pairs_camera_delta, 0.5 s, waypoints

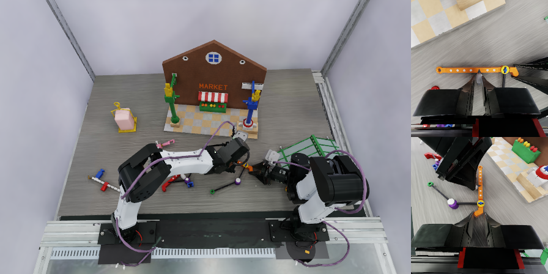R 188 130 1015, -83 -26 49, 48 -77 42, 24. L 97 103 1029, 31 -9 95, 88 40 -25, 15. Camera 966, -2 -50 -87

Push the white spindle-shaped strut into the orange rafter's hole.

R: position x=+0 y=+0 z=+0 rotation rx=+0.1 ry=+0.0 rz=-0.1 grip=-24 | L: position x=+4 y=-4 z=+1 rotation rx=+0.1 ry=+0.2 rz=-0.3 grip=-15
